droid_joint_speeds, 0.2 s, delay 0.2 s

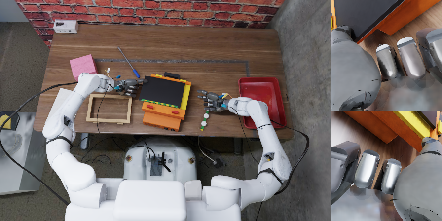R joints -40 -61 -22 -93 101 -59 -21, 534 -212 92, 37 91 -18, 6 17 98, 61, tips -26 -121 250, -25 -196 252, -3 -137 150, 18 -140 143, 34 -152 127. L joints 4 45 60 -73 -84 61 9, 591 91 81, 3 -99 -16, 0 16 -99, 60, tips -52 131 240, -52 201 239, -19 146 142, 0 150 132, 19 159 122. Camera 29 -29 1306, 32 0 -95, 3 -100 1

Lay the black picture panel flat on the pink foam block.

[0.00, 0.00, 0.00, 0.00, 0.00, 0.00, 0.00, 0.34, 0.000, 0.000, 0.000, 0.000, 0.000, 0.000, 0.000, 0.000, 0.000, 0.000, 0.000, 0.000, 0.000, 0.000, 0.000, -0.02, 0.09, -0.03, -0.07, -0.06, 0.07, -0.04, 0.57, 0.011, 0.026, -0.003, 0.010, -0.023, -0.001, 0.000, 0.000, 0.000, 0.000, 0.000, 0.000, 0.000, 0.000, 0.000]
